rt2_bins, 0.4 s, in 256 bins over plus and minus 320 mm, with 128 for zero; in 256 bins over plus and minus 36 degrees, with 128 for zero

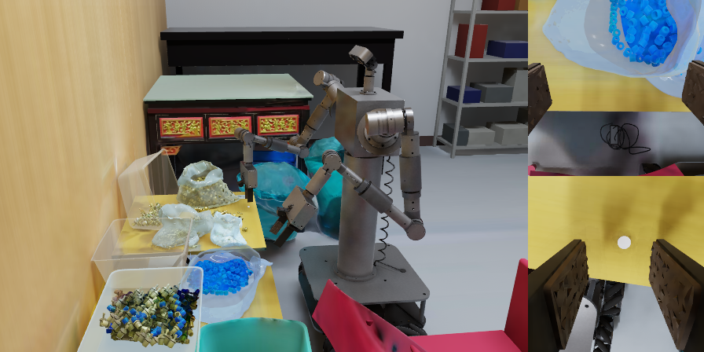R 412 -248 52, 0 0 -100, 18 -98 0, 35. L 372 454 210, 58 3 -81, 3 -100 -1, 78. Camera 552 1775 902, -10 -93 -34, -99 10 0

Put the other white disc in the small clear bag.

0 129 127 123 128 129 128 164 128 128 128 128 128 128 0
